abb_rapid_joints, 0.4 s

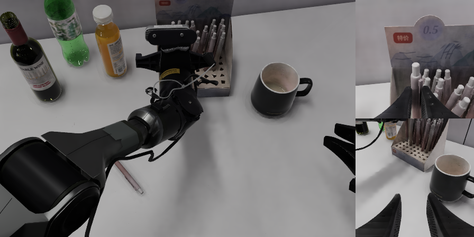R joints -41 70 -13 -96 -65 40, 244 -259 169, 74 57 -36, 61 -79 -1, 25. L joints -47 131 -89 -69 -42 52, 509 -21 150, 96 -10 -26, -11 -99 -2, 10. Camera 13 38 697, 49 -7 -87, -13 -99 0
T_ROB_R: MoveAbsJ [-40.9,70.1,-12.7,-95.9,-65.2,40.3], vmax, fine, tool0;
T_ROB_R: g_MoveTo 24.9;
T_ROB_L: MoveAbsJ [-47.0,130.8,-89.2,-68.6,-42.3,51.7], vmax, fine, tool0;
T_ROB_L: g_MoveTo 9.6;

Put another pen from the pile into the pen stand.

T_ROB_R: g_MoveTo 24.8;
T_ROB_L: MoveAbsJ [-46.8,132.1,-88.4,-66.3,-42.7,49.2], vmax, fine, tool0;
T_ROB_L: g_MoveTo 0.0;
